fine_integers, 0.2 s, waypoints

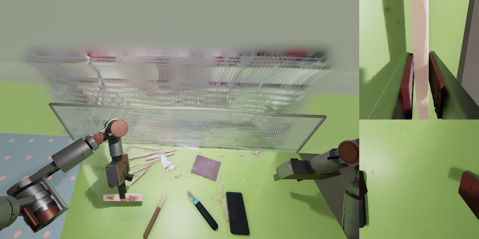R 382 -426 164, 25 1 -97, -1 -100 -1, 84. L 354 250 64, -63 -11 -77, -77 -3 63, 12. Base. Camera 61 -1 814, 71 1 -71, 1 -100 -1
38239,-42627,16416,-31026,181,-3976,8400,35363,24982,6405,18554,-17289,-5474,1176,0,0,0

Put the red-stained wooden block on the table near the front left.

38237,-42622,16414,-31020,186,-3986,8400,34986,25534,5801,18162,-17478,-5706,0,-2,0,0
